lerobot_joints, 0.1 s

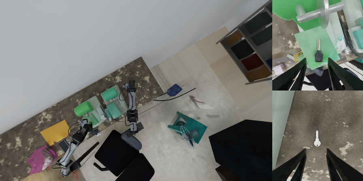R joints -28 124 99 -59 -6 -49, 402 -589 62, 16 4 -99, 37 -93 2, 52. L joints -60 138 140 -75 -15 -40, 303 -37 152, 38 -13 -92, -30 -95 1, 56. Camera 209 -545 1419, 12 -7 -99, -51 -86 0
{"right_j1.pos": -27.8, "right_j2.pos": 123.7, "right_j3.pos": 99.5, "right_j4.pos": -58.8, "right_j5.pos": -6.5, "right_j6.pos": -48.8, "right_grip.pos": 53, "left_j1.pos": -60.1, "left_j2.pos": 137.7, "left_j3.pos": 140.4, "left_j4.pos": -74.6, "left_j5.pos": -15.5, "left_j6.pos": -40.3, "left_grip.pos": 57}

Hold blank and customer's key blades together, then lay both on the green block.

{"right_j1.pos": -28.5, "right_j2.pos": 125.9, "right_j3.pos": 99.3, "right_j4.pos": -57.6, "right_j5.pos": -7.3, "right_j6.pos": -50.1, "right_grip.pos": 53, "left_j1.pos": -60.1, "left_j2.pos": 139.1, "left_j3.pos": 141.7, "left_j4.pos": -74.5, "left_j5.pos": -16.0, "left_j6.pos": -39.6, "left_grip.pos": 57}
